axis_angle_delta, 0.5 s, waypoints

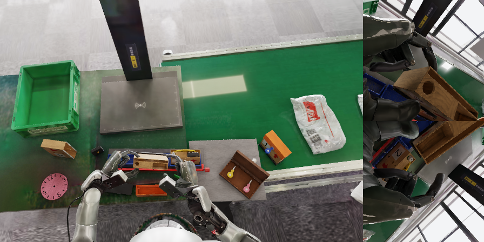R 357 21 285, 37 80 -47, 87 -14 47, 61, tips 23 104 123, 22 176 123, 2 108 56, -15 114 66, -36 110 60. L 383 147 276, 7 -91 -41, -87 14 -46, 39, tips 21 -108 126, 23 -158 127, 2 -109 60, -15 -115 69, -37 -114 64. Camera 73 -34 1300, 43 -1 -90, -3 -100 -1

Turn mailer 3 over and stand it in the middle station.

right position: -0.7 -1.0 1.0; rotation: 0.14 0.52 -0.85 0.9; gripper: 6.6; thumb: 0.0 0.1 0.0; index: 0.0 0.0 0.0
left position: 0.3 0.0 -0.2; gripper: 0.0; thumb: 0.0 0.0 0.0; middle: 0.0 0.0 0.0
